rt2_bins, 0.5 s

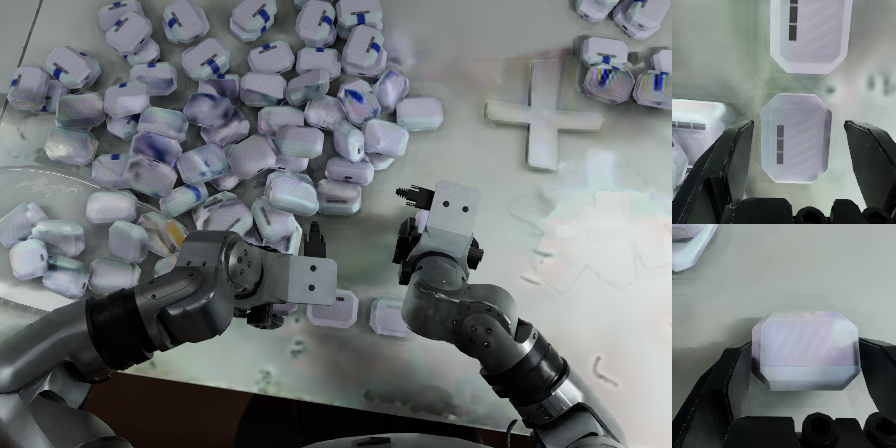R 276 -121 29, 61 -21 -76, -33 -94 -1, 58. L 211 70 30, -5 -26 -96, -98 18 0, 51. Camera 83 15 732, 28 -2 -96, -8 -100 0

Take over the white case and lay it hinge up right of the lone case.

0 123 123 142 137 106 159 200 123 119 143 100 161 144 94
